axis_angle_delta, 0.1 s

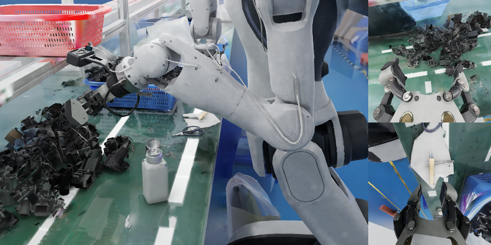R 216 -309 88, 1 10 -100, 98 -18 -1, 47. L 457 251 226, 81 -10 -58, -15 -99 -3, 121. Camera 77 1125 574, 14 -91 -38, -99 -15 0

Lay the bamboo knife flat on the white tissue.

right position: 0.3 -0.1 3.7; rotation: -0.39 -0.59 0.71 0.8; gripper: 6.5
